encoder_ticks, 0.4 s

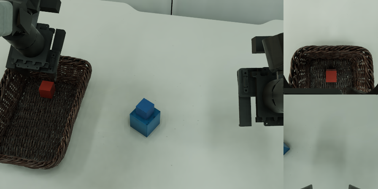R joints 25 74 50 -32 9 13, 275 -192 166, 57 10 -82, 16 -99 -1, 74. L joints -2 105 67 -27 1 1, 382 284 97, 42 -3 -91, -6 -100 1, 60. Camera -220 -23 860, 60 8 -79, 13 -99 0
2331,2890,2613,1688,2146,2194,74,2021,3244,2816,1736,2055,2055,60

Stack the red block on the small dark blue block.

2331,2890,2613,1688,2146,2194,74,2019,3271,2764,1815,2052,2060,60
